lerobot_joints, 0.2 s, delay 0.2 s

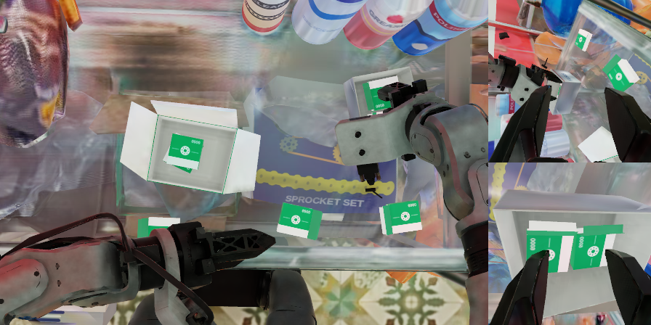R joints -115 -58 127 32 37 -11 51, 378 -203 39, 24 8 -97, 92 28 26, 42. L joints -108 74 -101 -30 -15 -16 -11, 220 -38 124, 9 -90 -43, -33 38 -86, 43. Camera 301 3 699, 1 -5 -100, 3 -100 5
{"right_j1.pos": -115.2, "right_j2.pos": -57.6, "right_j3.pos": 126.9, "right_j4.pos": 31.8, "right_j5.pos": 36.5, "right_j6.pos": -11.2, "right_j7.pos": 50.6, "right_grip.pos": 51, "left_j1.pos": -108.2, "left_j2.pos": 73.7, "left_j3.pos": -100.8, "left_j4.pos": -29.6, "left_j5.pos": -15.4, "left_j6.pos": -16.3, "left_j7.pos": -10.8, "left_grip.pos": 52}

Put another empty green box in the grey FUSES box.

{"right_j1.pos": -117.5, "right_j2.pos": -60.0, "right_j3.pos": 127.9, "right_j4.pos": 26.3, "right_j5.pos": 35.5, "right_j6.pos": -9.1, "right_j7.pos": 49.3, "right_grip.pos": 52, "left_j1.pos": -108.2, "left_j2.pos": 73.7, "left_j3.pos": -100.8, "left_j4.pos": -29.6, "left_j5.pos": -15.4, "left_j6.pos": -16.3, "left_j7.pos": -10.8, "left_grip.pos": 52}
